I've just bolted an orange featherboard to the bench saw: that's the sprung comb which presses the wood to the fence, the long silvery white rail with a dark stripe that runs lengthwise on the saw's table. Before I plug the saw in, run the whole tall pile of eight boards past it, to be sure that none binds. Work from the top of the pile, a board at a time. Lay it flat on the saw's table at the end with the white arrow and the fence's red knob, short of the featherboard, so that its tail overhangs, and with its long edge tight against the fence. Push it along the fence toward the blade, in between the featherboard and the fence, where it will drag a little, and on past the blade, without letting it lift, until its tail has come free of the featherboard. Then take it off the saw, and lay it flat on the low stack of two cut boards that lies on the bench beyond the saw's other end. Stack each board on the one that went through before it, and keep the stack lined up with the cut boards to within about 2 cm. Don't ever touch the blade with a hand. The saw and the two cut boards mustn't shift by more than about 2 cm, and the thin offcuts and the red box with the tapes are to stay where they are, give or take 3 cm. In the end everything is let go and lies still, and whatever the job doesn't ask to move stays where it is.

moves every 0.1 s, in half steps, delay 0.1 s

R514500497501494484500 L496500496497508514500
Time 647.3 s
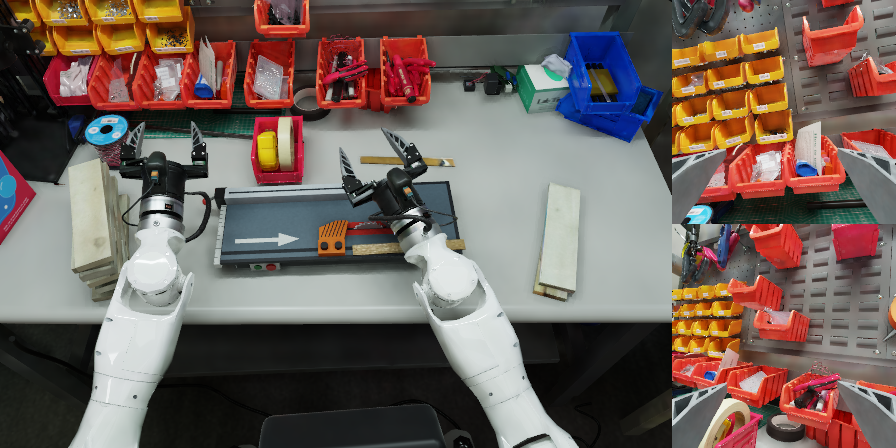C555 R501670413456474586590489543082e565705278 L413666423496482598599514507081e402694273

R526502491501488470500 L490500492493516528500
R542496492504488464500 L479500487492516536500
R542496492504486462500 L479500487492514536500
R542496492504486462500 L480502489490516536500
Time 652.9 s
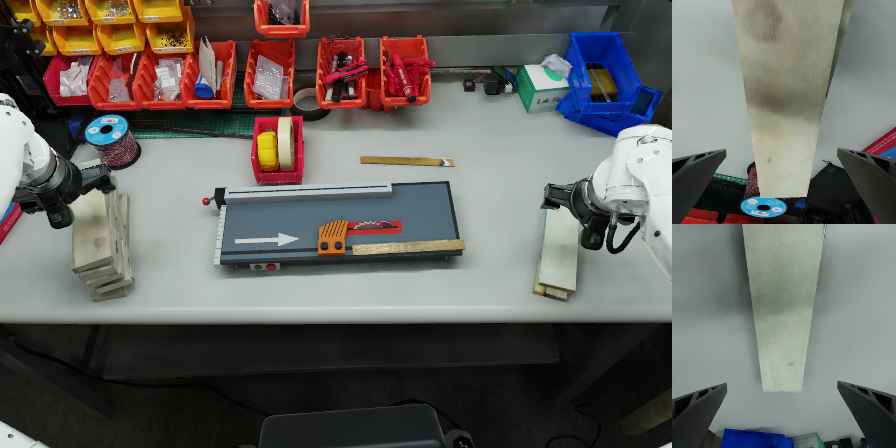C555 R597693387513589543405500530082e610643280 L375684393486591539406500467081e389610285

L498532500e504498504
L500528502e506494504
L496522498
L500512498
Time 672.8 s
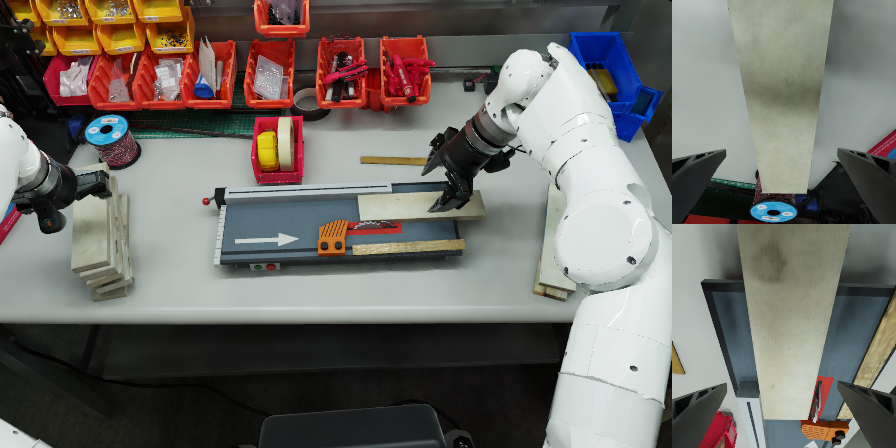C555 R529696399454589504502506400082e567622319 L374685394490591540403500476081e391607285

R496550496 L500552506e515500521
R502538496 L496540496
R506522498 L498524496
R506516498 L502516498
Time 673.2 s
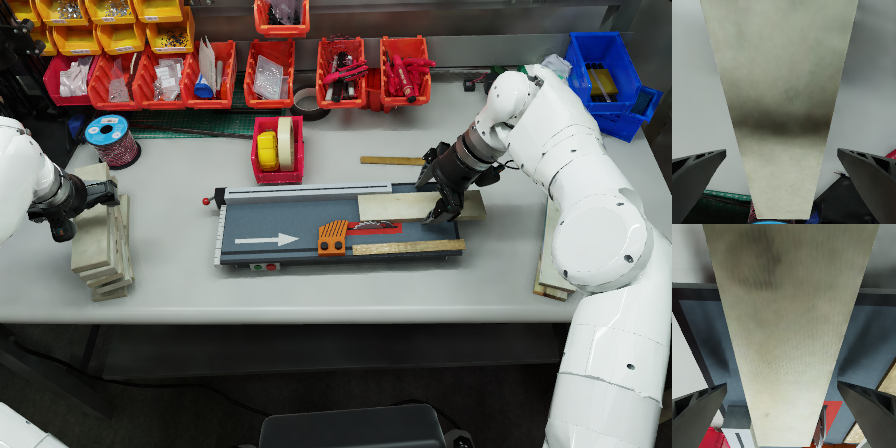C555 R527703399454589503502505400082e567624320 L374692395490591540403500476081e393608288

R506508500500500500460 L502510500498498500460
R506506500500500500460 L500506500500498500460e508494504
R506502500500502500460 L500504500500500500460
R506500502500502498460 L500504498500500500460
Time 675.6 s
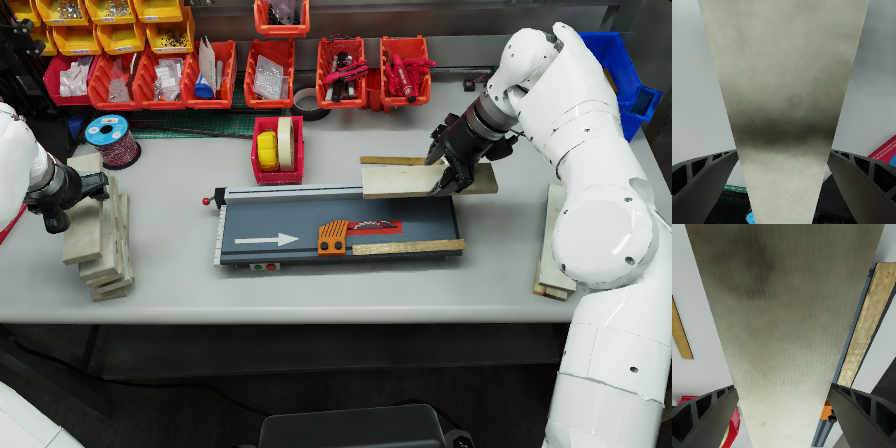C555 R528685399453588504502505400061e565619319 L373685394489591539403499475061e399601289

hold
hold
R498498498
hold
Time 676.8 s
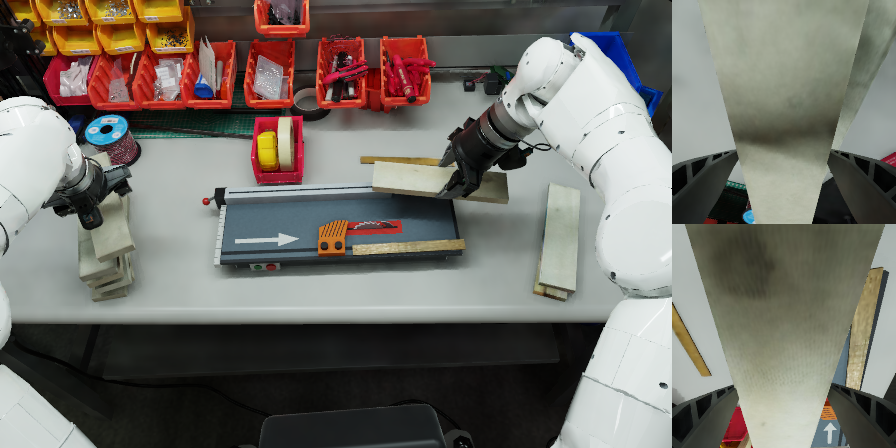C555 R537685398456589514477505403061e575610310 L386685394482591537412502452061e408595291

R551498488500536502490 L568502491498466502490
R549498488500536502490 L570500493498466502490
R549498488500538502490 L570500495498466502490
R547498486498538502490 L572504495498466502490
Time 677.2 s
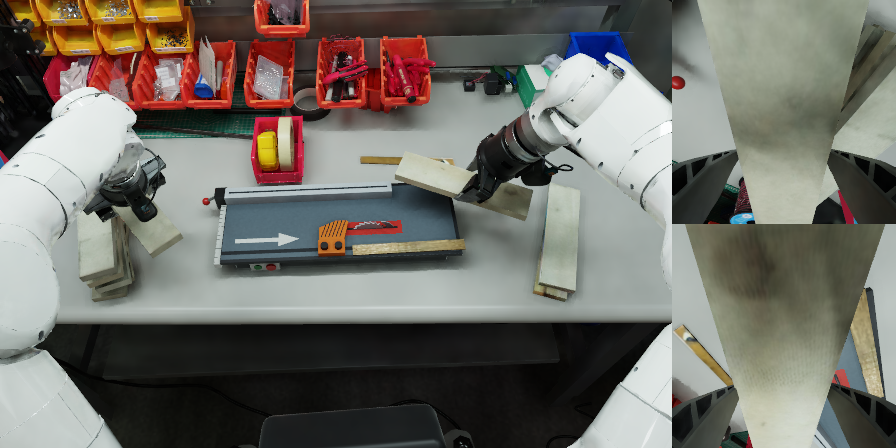C555 R547685397462589526451504413061e585607301 L400685393472591530428501430061e420591295

R547498486498536502490 L572504495498466502490
R549498488500536502490 L572502495500466502490
R549500490500536502490 L572504497500466500490e543516528
R547500488500536502490 L572510497500466500490e541524532
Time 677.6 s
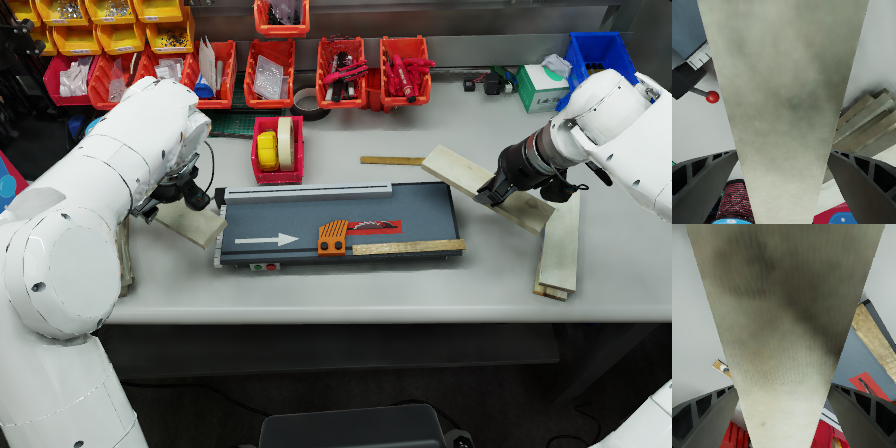C555 R557684395469589535430503429061e592606292 L414685391465591521450500414061e431592300

R547500488500536502490 L576516498500466500490
R545500488500536502490 L576520496498466500490
R545500490500536502490 L572524497498466500490
R524498493500520502490e501486482 L542518502500480500490
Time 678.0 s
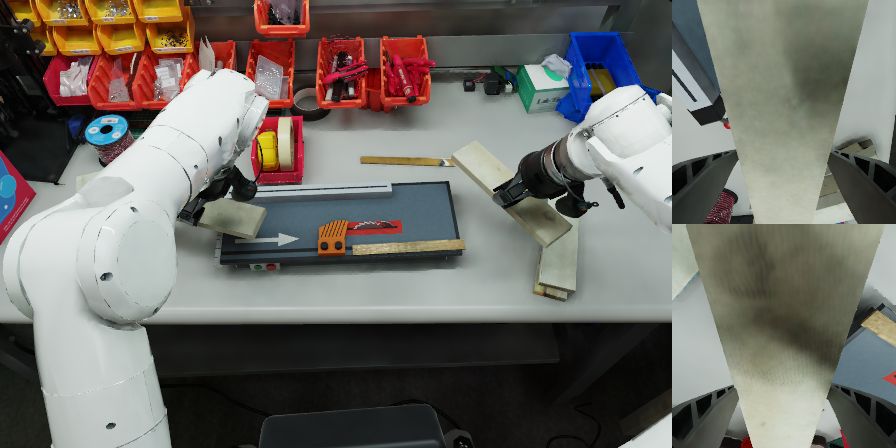C555 R567685393479589541413502451061e598607286 L428688390460591510475500403061e441597307

R524496493500520500490e495478484 L544520500500480500490
R543500490498530498490 L554524495500470500490
R530502491500522500490 L546524498498482500490
R528502493500520500490e495482488 L536536500500484500490
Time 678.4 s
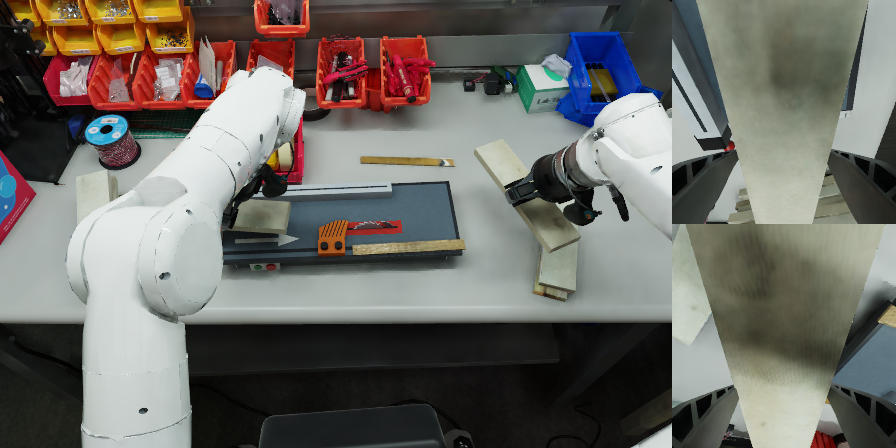C555 R573684392485588544406502466061e598605282 L438692389459591504489500401061e448605312

R536502492498528500490e487472487 L538548498500478500490
R536500494498522498490 L534546496498484500490
R534502492500524498490 L514540501498494500490
R542506492500532500490e486476489 L500540500
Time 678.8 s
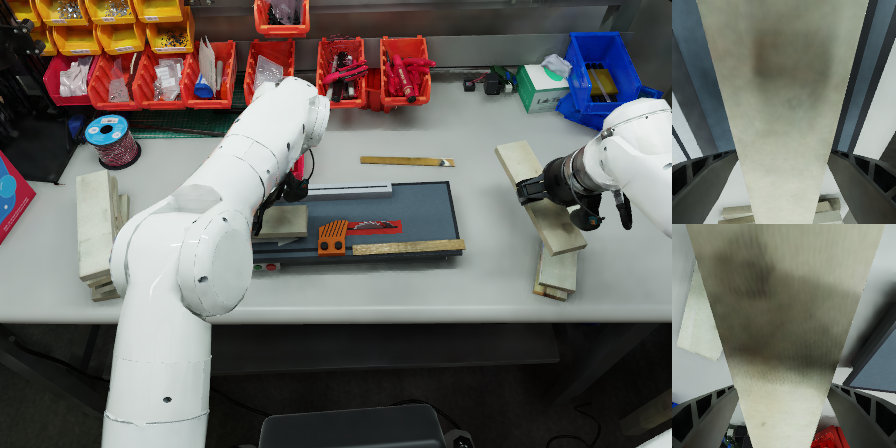C555 R580685390494589546401500487061e597601280 L444700389459591500500500400061e453612315

R549518488498536500490e482474495 L500532498
R557526489498538498490 L500520496
R547546488498534498490 L500508500500498500521
R543560488498530498490 L500504498500498500521
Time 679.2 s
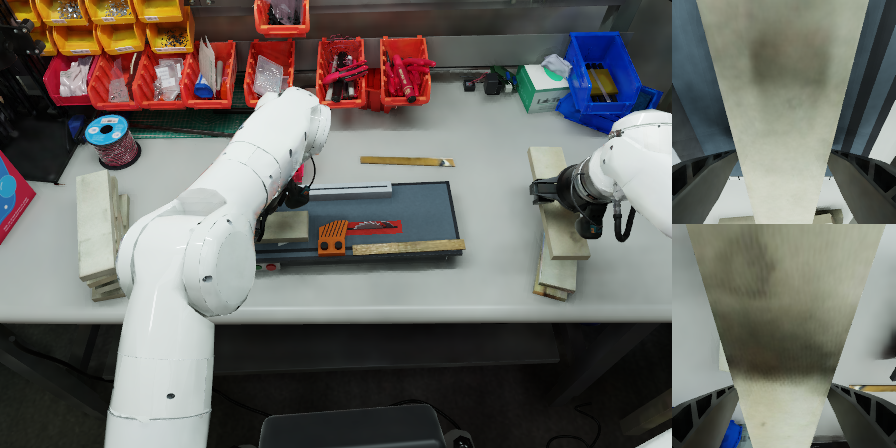C555 R589689390505588546401500511061e595599280 L444703389459591500501500400063e453613316

R531554487496522500490 L500504498500500500517
R527556487496518500490 L502498500510500500500
R526564491500520500490 L504492504520500499500
R525570489498520500490 L504488500520502499500e491442472
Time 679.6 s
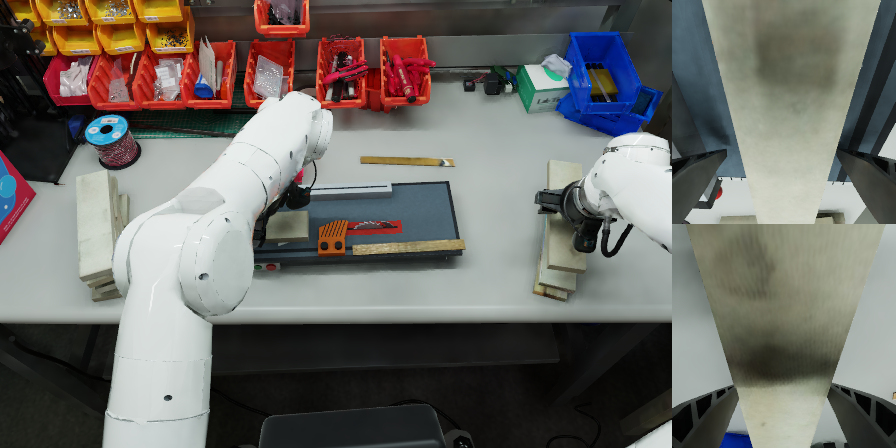C555 R595700389512588545404500527061e595601283 L444703390459591507501508400080e452609314

R513562489496510500490 L504486502526500499500e487444469
R504552494 L500482508532500503500
R500532498 L503488520524500501500
R500518498 L504494534518502499500
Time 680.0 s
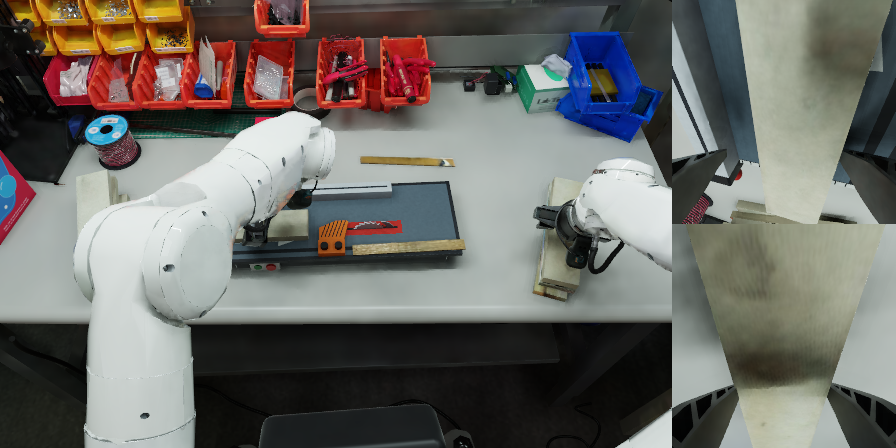C555 R597710387514589543405501531061e595604286 L445700393458587525501528404080e449601309

R500506500500500500521 L500498540516500499500
R500504500500500500521 L498502534512500499500
R498474498500500502517 L501504520
R498450494 L500502506
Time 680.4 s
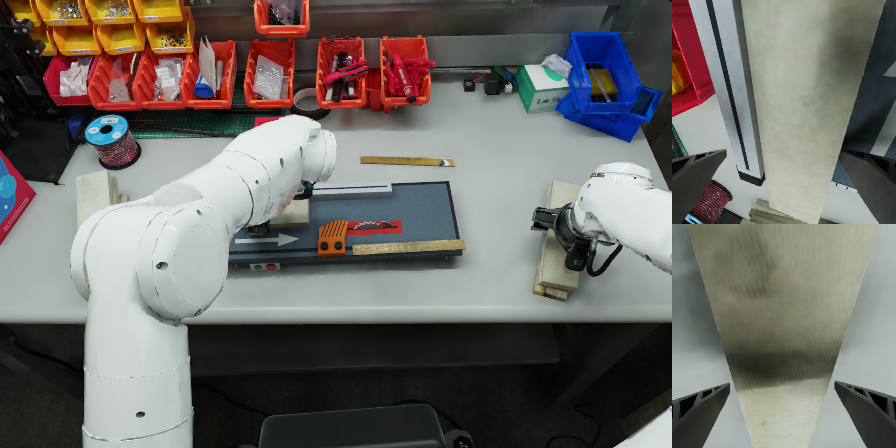C555 R597709387514589543405500531080e595604286 L445700399459585532501536407081e448601310

R500450498 L500502506
R498462494 L500502506
R498468490 L500500506
R498470490 L500500506
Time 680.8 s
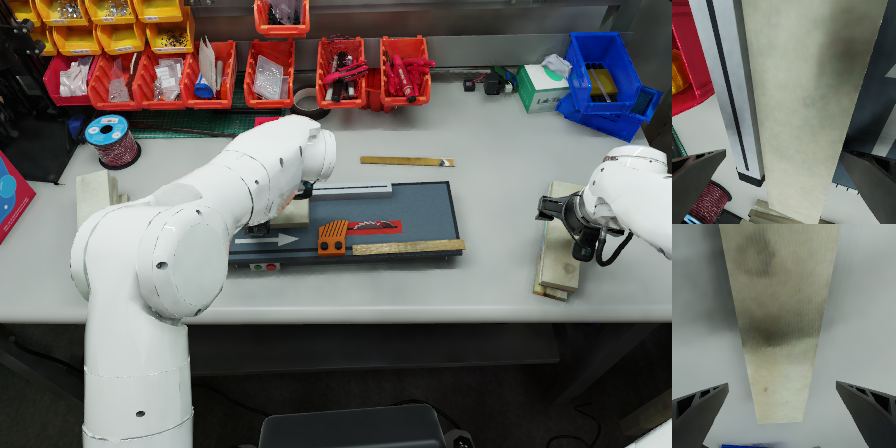C555 R597700386514589543405499531080e596601282 L445700399459585532501536407081e448601310

R498476492 L500502506
R498482492 L500502506
R498486494 L500500506e510500500
R498488494 L500500506e510500498
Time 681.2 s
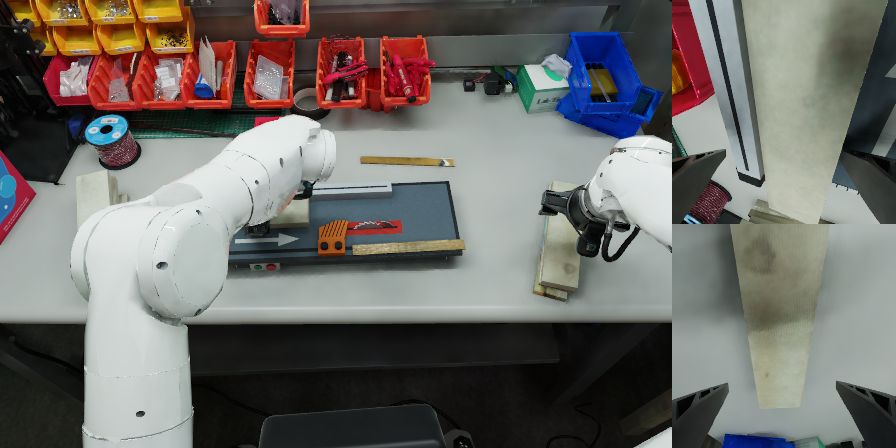C555 R596695385514589543405499531080e596599280 L445700399460586532501535407081e449601310

R498488494 L498496506
R498488492 L498496506
R500490494 L498496506
R500496496 L498496506
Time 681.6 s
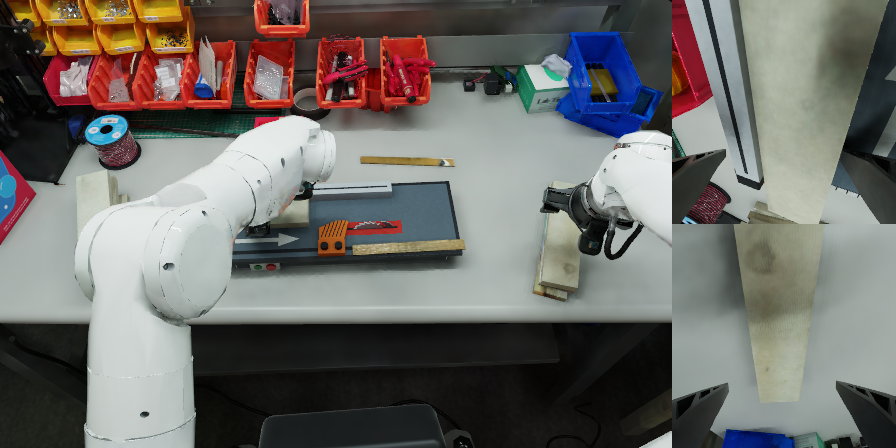C555 R596692384513589543405499531080e595599278 L445700399459586532501535406081e449601310

L498496506
R500502496 L498496506
R500502496 L498496506
R500504498 L498496506
L498496506
L498496506
L498496506
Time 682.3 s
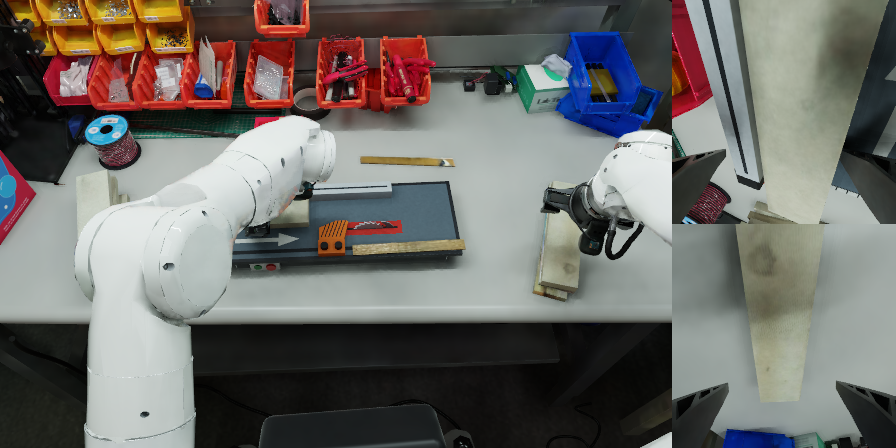C555 R596692384514589543405500531080e595598278 L445700399459586532501535406081e449601309

L498496506
L488496491502500498500
L477494479502502496500
L451496480499504488500
L436502489497506478500
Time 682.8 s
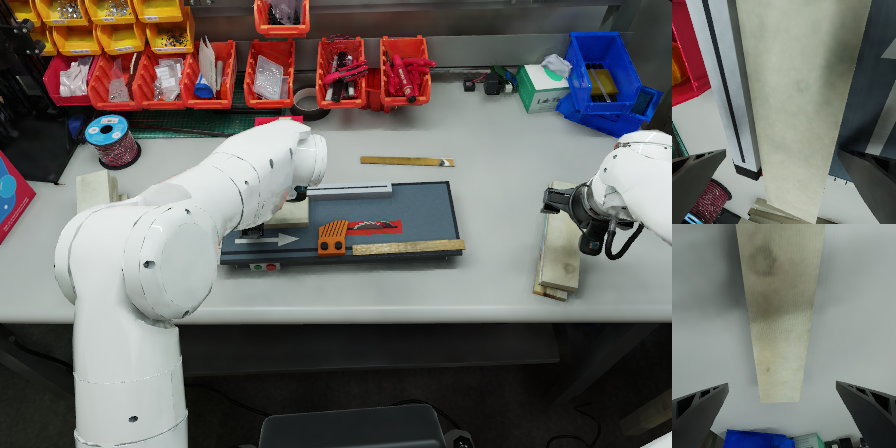C555 R596693384514589543405500531080e595598278 L441700397464587534499536407081e443598307

L436500495499504482500
L438500493501504482500
L436502495499506478500
L426500495499504480500
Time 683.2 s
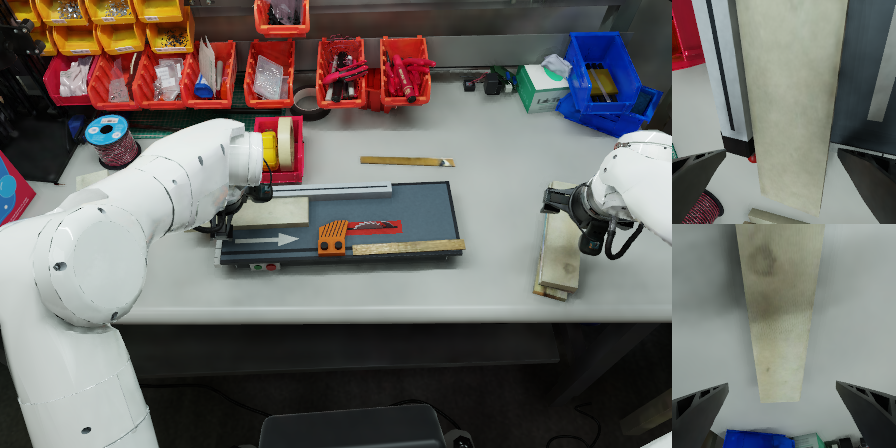C555 R596693384514589543405500531080e595598278 L429699397479591535500536407081e428596303

L428500495499506480500
L428500495499506478500e417518472
L428500497499504480500e423522476
L451502516501502482500
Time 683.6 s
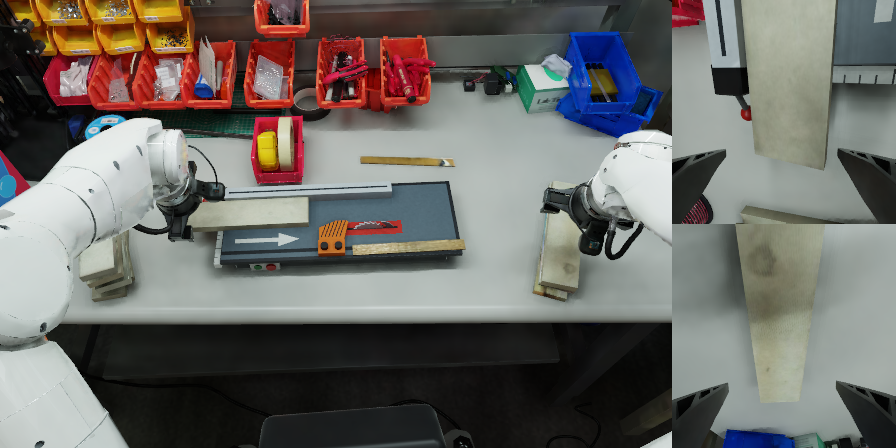C555 R596693384514589543405500531080e595598278 L415699397493593536499536407081e414598299

L461506530501502486500
L484508539498502492500
L504506544
L541504530
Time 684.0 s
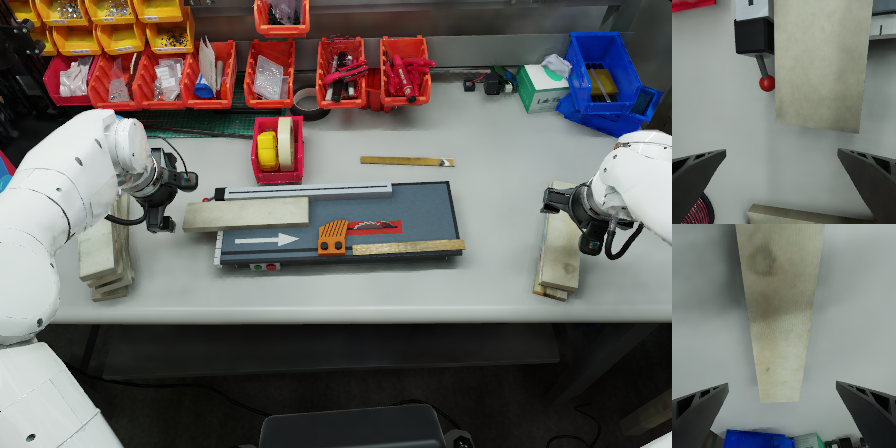C555 R596693384514589543405500531080e595598278 L410699405499593536500536407081e411603301

L558506511
L566504501
L568504499
L574502499
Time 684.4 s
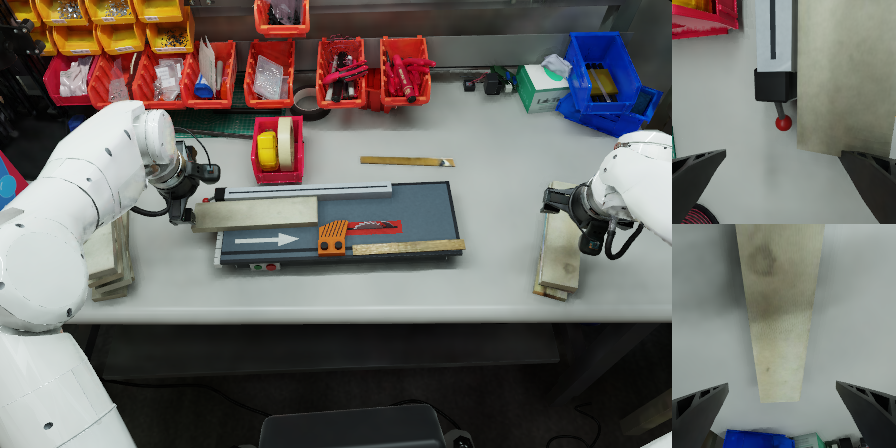C555 R596693384514589543405500531080e595598278 L421700407499593536501536407081e416604305

L580502500
L560502499e508502504
L568504497500504494500e506504506
L578506496498502492500
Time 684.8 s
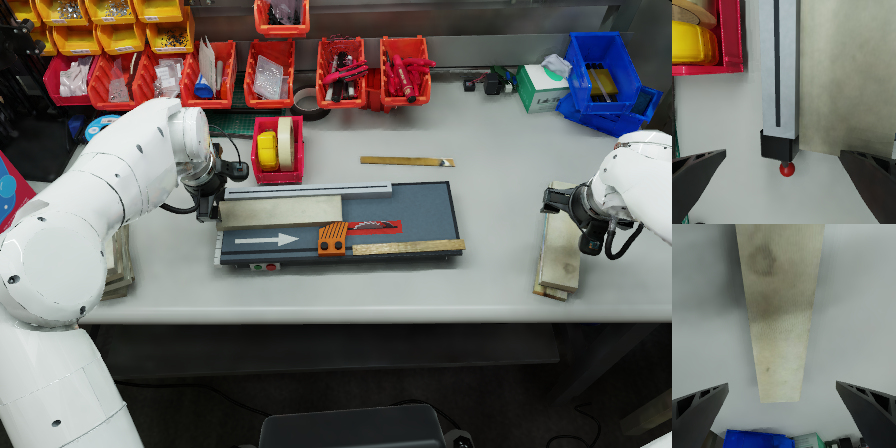C555 R596693384514589543405500531080e595598278 L432699407499593537501537407081e420603306

L572506493498502494500
L574506495
L576506496498502496500
L576506496498504496500
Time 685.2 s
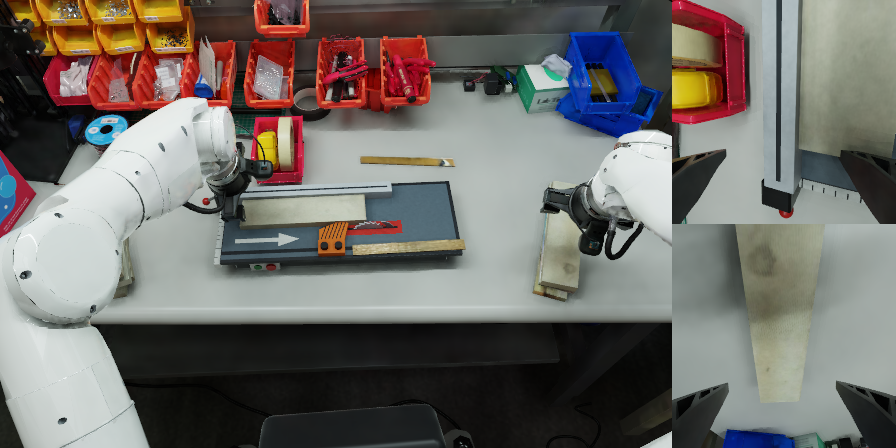C555 R596693384514589543405500531080e595598278 L446699407501593537501537407081e424603308

L572506495498504496500
L578506496498502494500e521512513
L574504497498502494500e517512513
L574504497498504494500
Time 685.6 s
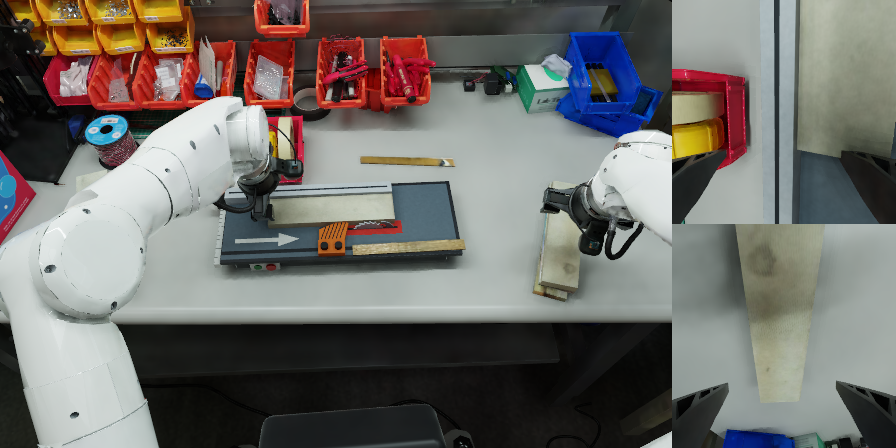C555 R596693384514589543405500531080e595598278 L460700408503593537501537407081e429605310

L580504496
L572504493
L572504495
L576504498498502494500
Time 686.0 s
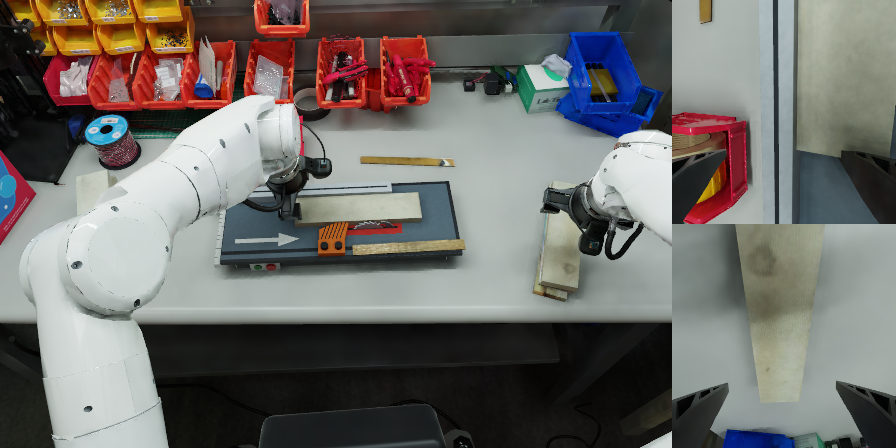C555 R596693384514589543405500531080e595598278 L470699408504593537501537407081e434606312

L574506495498504494500e526516511
L570506495
L578506494498502496500
L574504493498504494500
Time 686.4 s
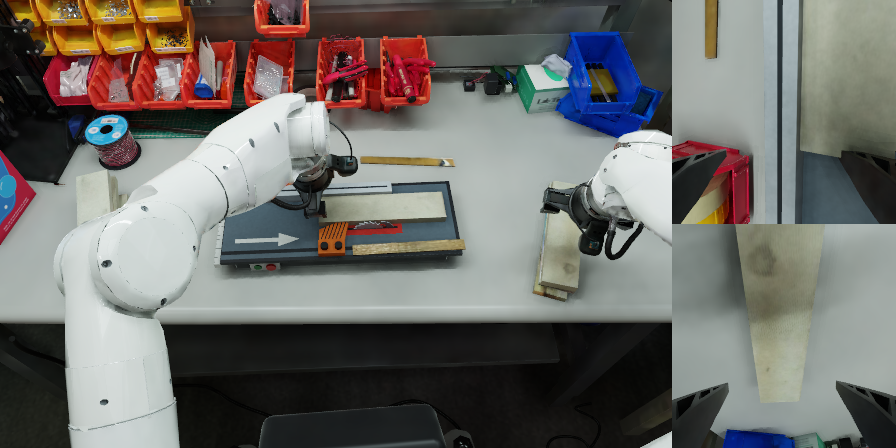C555 R596693384514589543405500531080e595598278 L484700408506593537501537407081e441609314

L570504493498502494500
L578504496
L566506493
L544506494
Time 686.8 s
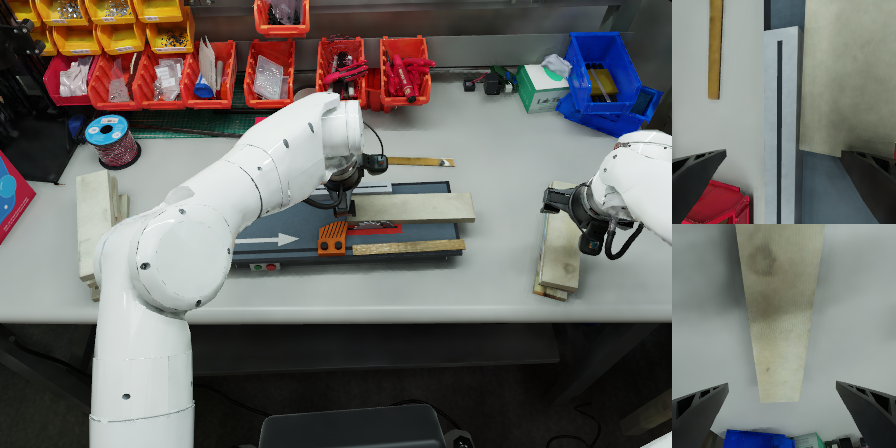C555 R596693384514589543405500531080e595598278 L497700407509593537501537407081e447611315

L524504497498502498500
L506492496e494502502
L484480495
L476454497
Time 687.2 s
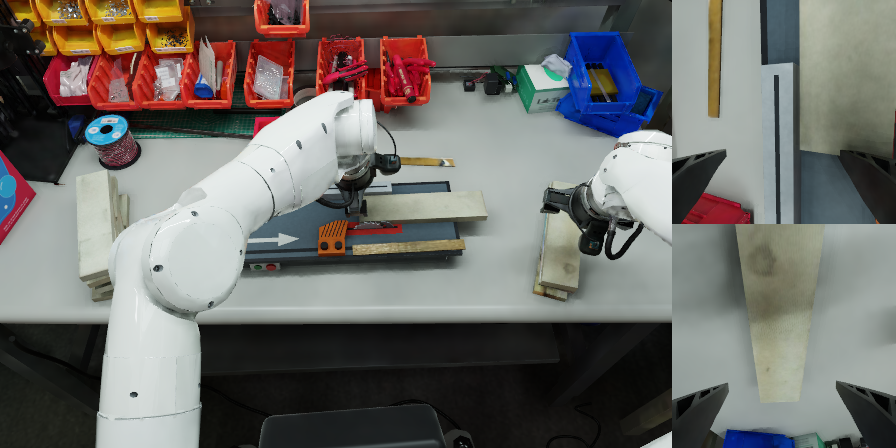C555 R596693384514589543405500531080e595598278 L497698407510593536500536407081e449611315

L480430497
L490450500
L496482502
hold
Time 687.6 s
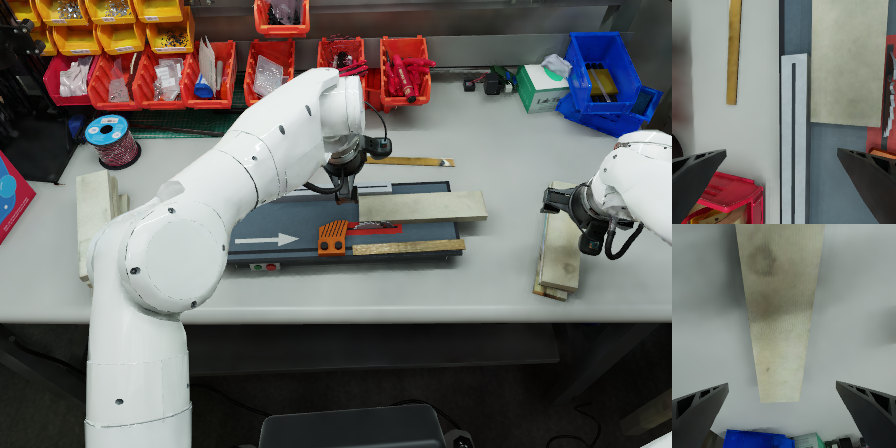C555 R596693384514589543405500531080e595598278 L495689407510593536500536407081e446607313

hold
R482498503500484498500 L478500495500506502500
R462496508500468498500 L456498492500512506500
R451498510500466502500 L434494493500514510500
R458498508502468502500 L428494489499518512500
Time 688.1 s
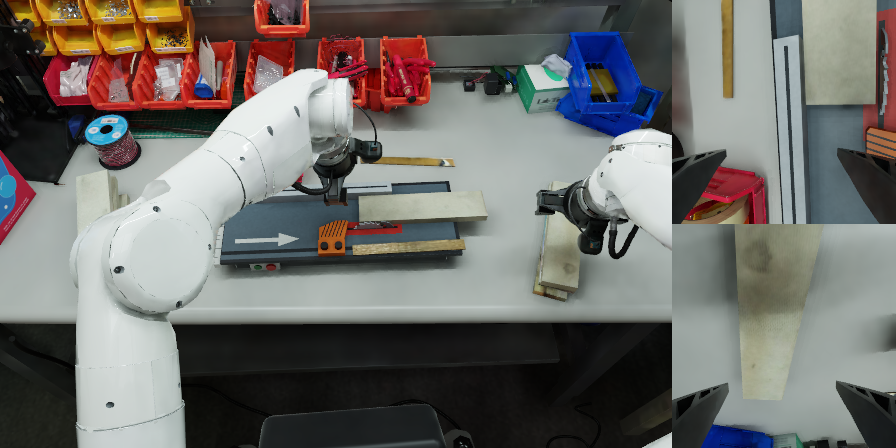C555 R590692385507589545401501514080e596599278 L488689406509593535492536407081e442605312

R468500507500476502500 L438494489500514510500
R466500504500476502500 L438494489500514510500
R464498508500472500500 L432494489500518510500
R468502505500476502500 L434494491500514508500e457490486
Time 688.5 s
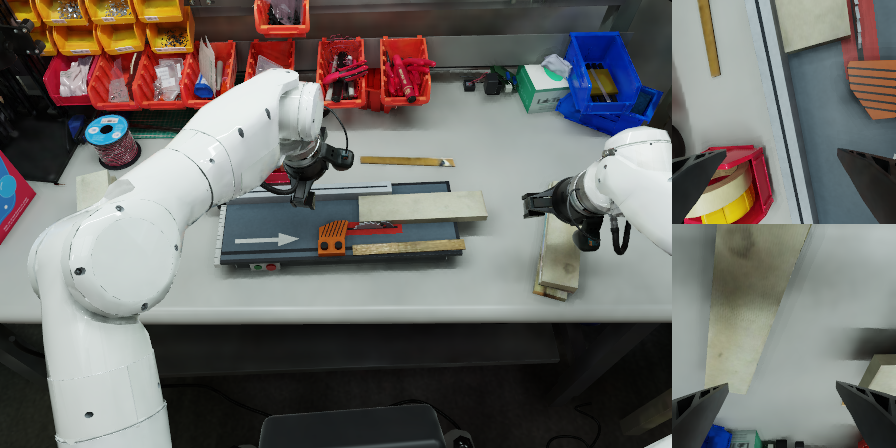C555 R583691387498589546400502491080e597601279 L473687404506594535476535409081e434601309

R470500507500476502500 L436494489500514510500
R466500506500472500500e489494514 L439496485500518510500
R470500507500476500500e483488513 L440496489500516508500
R472502505500476498500 L436496489500514508500
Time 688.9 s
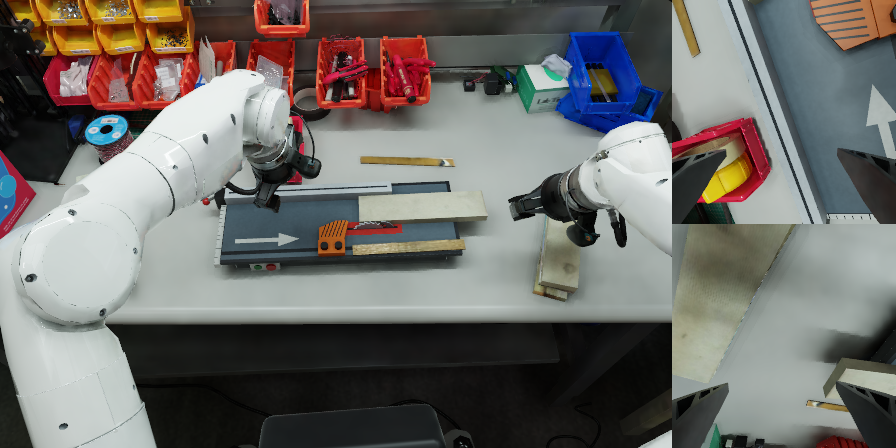C555 R576691389489589545404502472080e596601281 L460687402504594534463533413081e426599305

R470502507500472500500 L432494489500518510500
R470500507500476500500 L438494489500514510500
R472498509500476500500 L436494489502514510500
R464500508500472500500 L433496487500518510500e457500480
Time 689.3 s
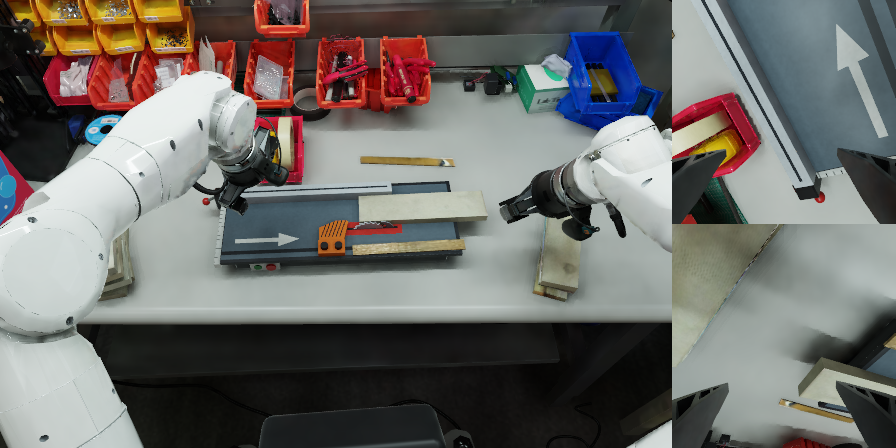C555 R570691390482589543410502457080e595601284 L449686400501594534451530418081e421598302

R470500507500476500500 L436496489500514508500e459504482
R470500505500474500500 L444496489500514506500
R468500509500472500500 L438496489500518510500
R470500509500476498500 L438496491502514508500
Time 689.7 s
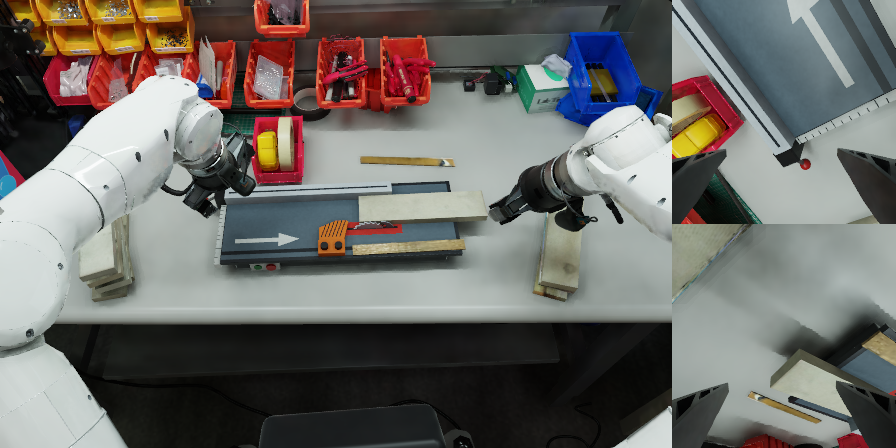C555 R563690392473588538422503438080e591601288 L434685398498594534438526426081e413598298

R470502507500476498500 L438496489502514508500
R466500506500472500500 L432496489500518510500
R472502507498476500500 L438498491500516508500
R472502509500476498500 L438498491500514508500
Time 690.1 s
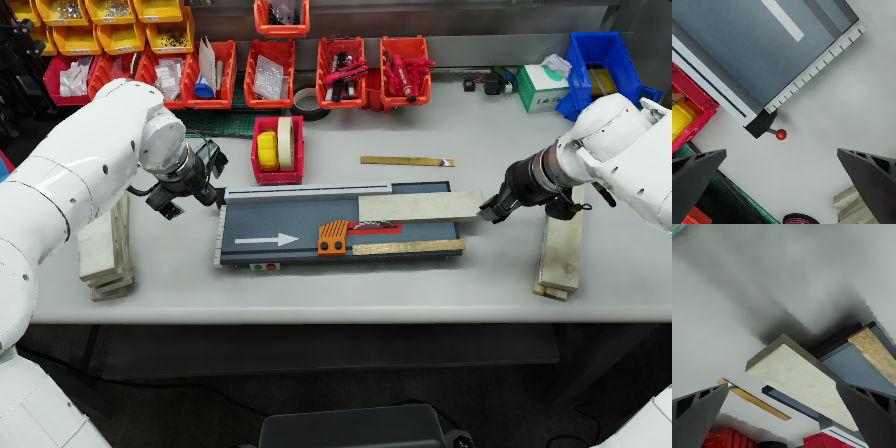C555 R557690393467588533433503426080e588601293 L423684397497594535429522433081e408598294

R466500508500472498500 L432496489500516510500
R470500507500474500500 L440498489502514508500e465512480
R472502509500474500500 L438498491502514508500e463516480
R468504507500472498500 L438498489500518508500
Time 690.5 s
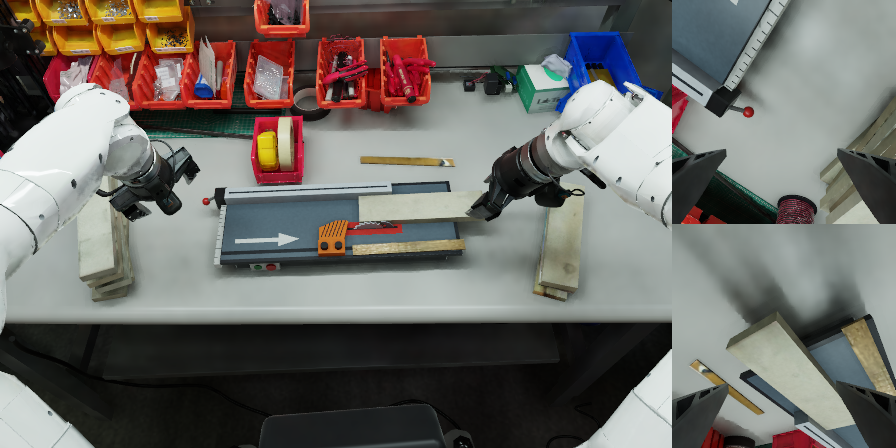C555 R550690394461588526451504413080e583603300 L408684394493593536419516444081e401599290

R470502507500476498500 L444496491500514508500
R470502507500476498500 L440498491502514508500
R468502509500472498500 L434500491502518508500
R470502507500474500500 L438502489500514508500
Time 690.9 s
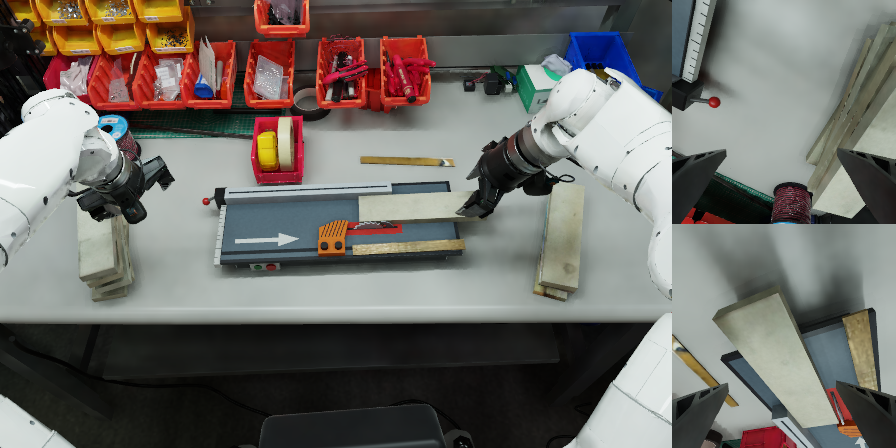C555 R544690395458589519467505406080e578605305 L397684393492593537412510454081e397602287

R472502509500476500500 L440498489500514508500
R472504507500476498500 L444498491500514508500
R472504507500478498500 L446500492500512506500
R482502505498486500500 L466500494500508504500
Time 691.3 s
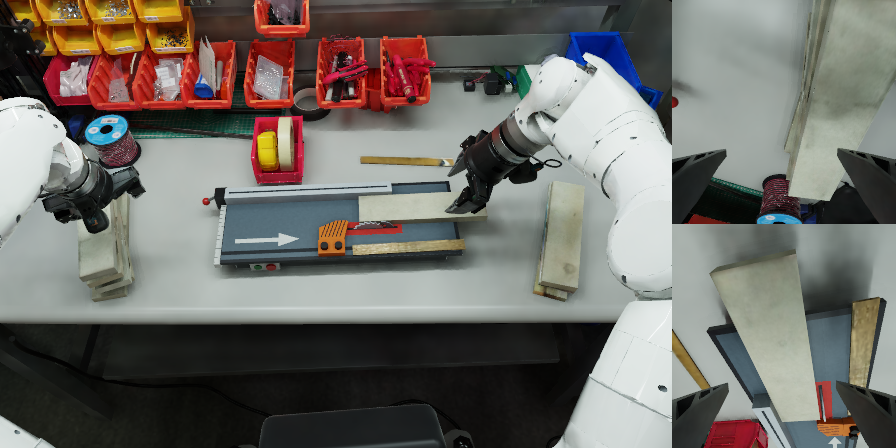C555 R537690397456589511485505401080e572610312 L385683391489592538407504464081e392605283

R486502505500488500500 L472500495502506502500
R486502503500486500500 L476500497502508502500
R486502501500488500500 L478502495500506502500
R488502503500490498500 L484500499
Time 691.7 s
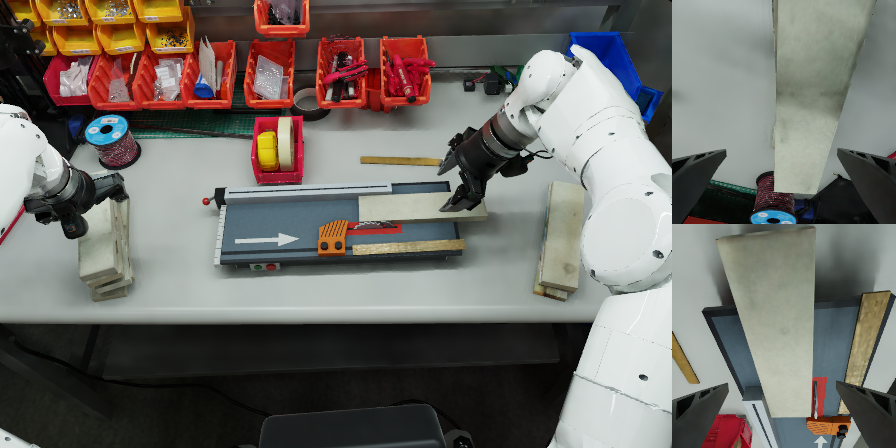C555 R535690398455589508492505400080e569613315 L380683390489591539405502468081e390606282

R490502502500492498500 L486502497500504502500
R490502502500492500500 L486502497
R492502500498492500500 L488502497500504500500e506492500
R492500502500494500500 L486500497e508488500
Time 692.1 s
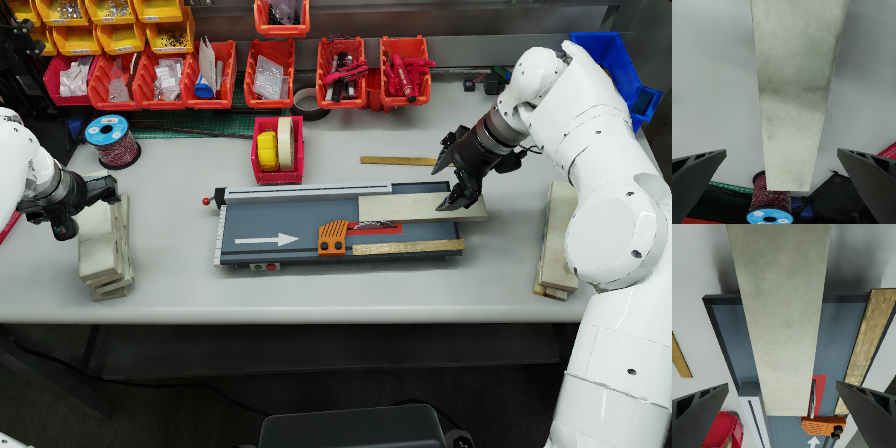C555 R533690398455589505499505400080e566615317 L378684390490591539404502471081e389607281

R492500502500494500500 L484498495498502504500
R496500502 L492498498
hold
hold
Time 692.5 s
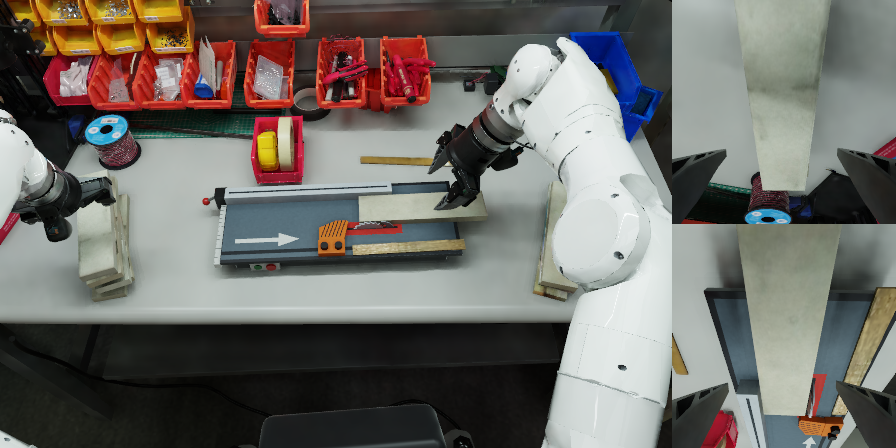C555 R532691398455589504501505400080e565617318 L375683389488591539404500472081e390606281

hold
hold
R492516498 L500518508
R486534497 L497536514
R482552495 L495552514
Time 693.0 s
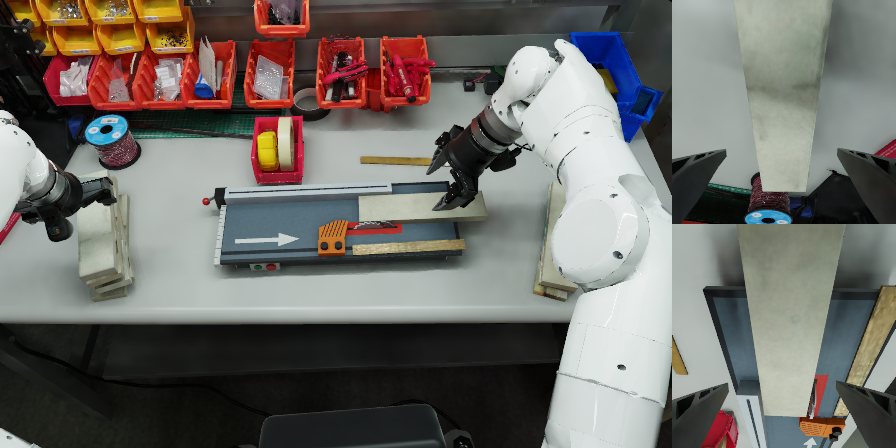C555 R531693399455589504501506400080e565618318 L375687391489591539404500472081e390607283

R484560495 L495558514
R492550496 L500548508
R500536496 L502534502e510498510
R502522500 L502518502e512490507
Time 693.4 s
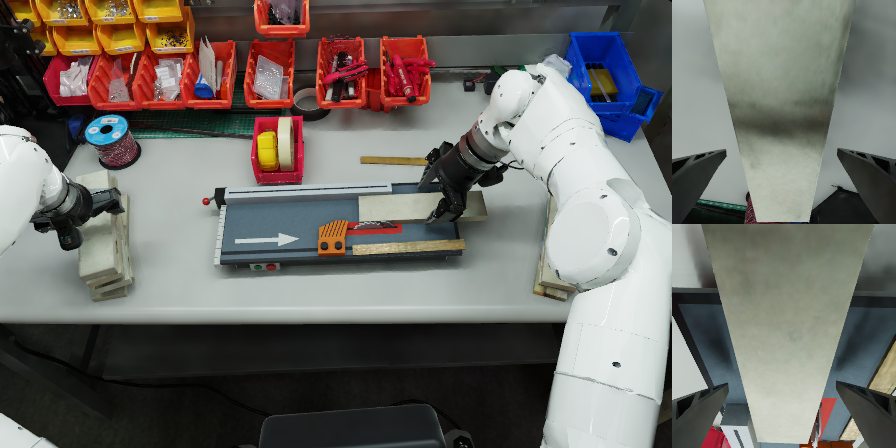C555 R528702398454589504501505400080e564620319 L375696393489591539404500472081e391610286

R502516498 L498512498
R504508500500502500460 L498504500502498500460
R504504500500502500460 L502500500502500500460
R506502500500502500460 L500500498500500500460
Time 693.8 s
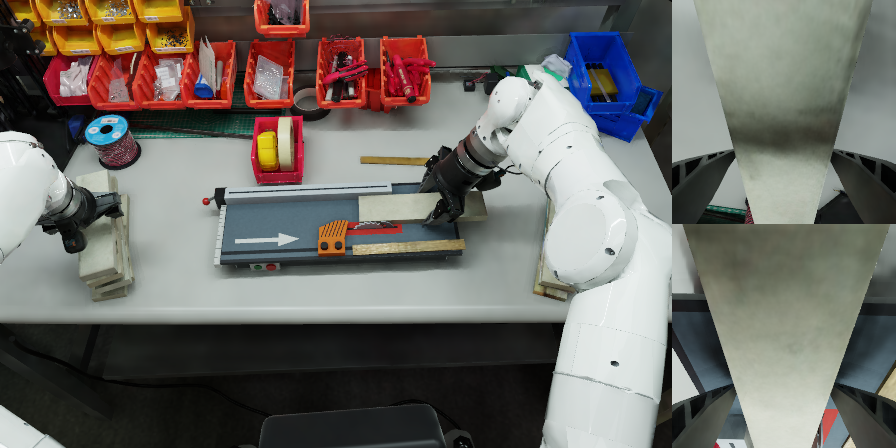C555 R528704398454589504501505400061e564621319 L375697393488591539404500472060e392609287

R506502500500502500460 L500500500500500498460
R506502500500500500460 L500500500500500498460
R506502500500500498460 L498500500500498500460
hold
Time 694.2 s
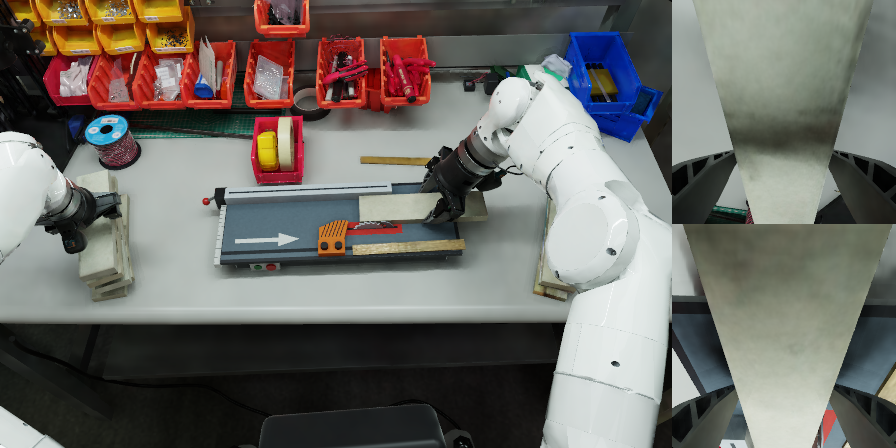C555 R528704398454589504501505400061e565620319 L374697393488591539404500471060e392609287

hold
R500482500 L502486500
R500464500 L502474500
R498436502 L500458502
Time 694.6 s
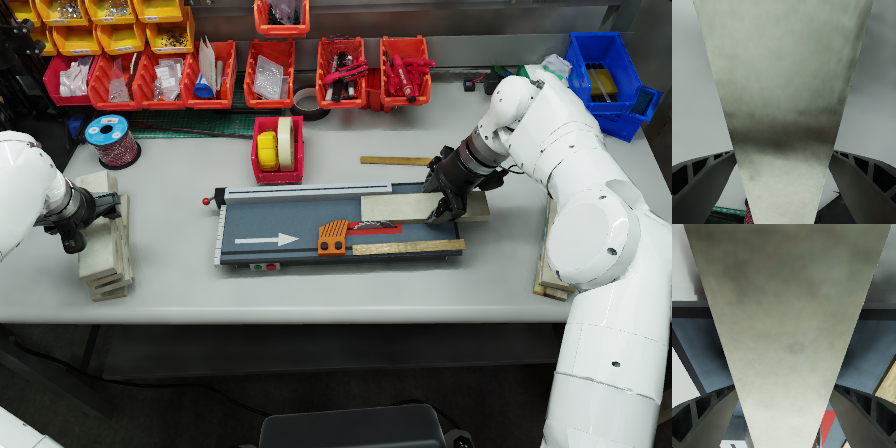C555 R529702398455589504501504400061e565619319 L375696392489592538404500471060e392608287

R496420504 L498450504
R494432506 L498464504e518476501
R492456506 L500484504e518478503
R492472502 L494496500
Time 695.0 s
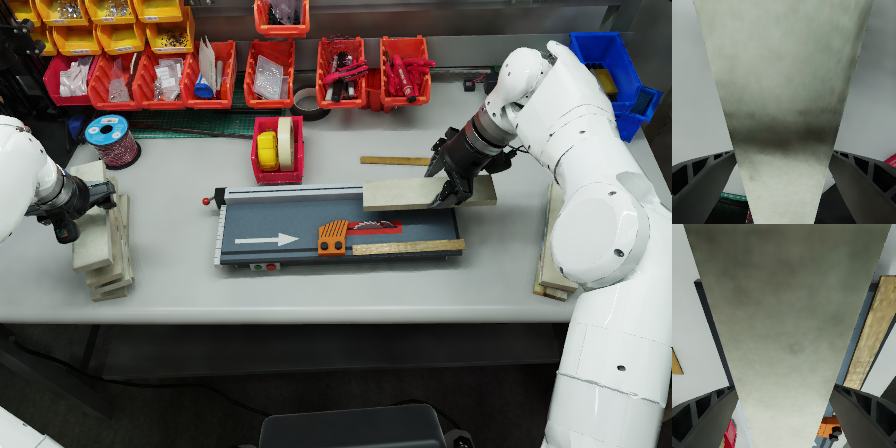C555 R530691398456590504500505400061e564615318 L375690393489591539404500471060e393605286

R492474502
R492476502 L500496502
R490476502 L500496502
R490478502 L500496502e516486505
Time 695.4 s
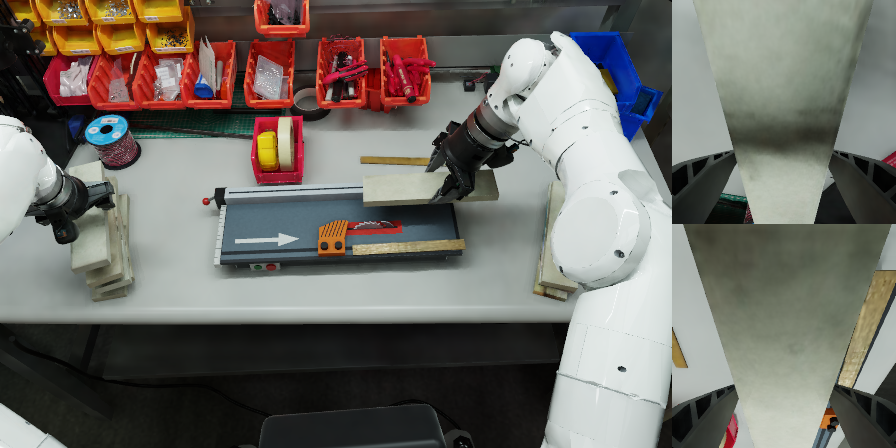C555 R530687398456590504500505400061e564614317 L375690392489591539404500471060e395604287

R492478502 Le518484505
R492484502 L496498498
R492490502
R492492502
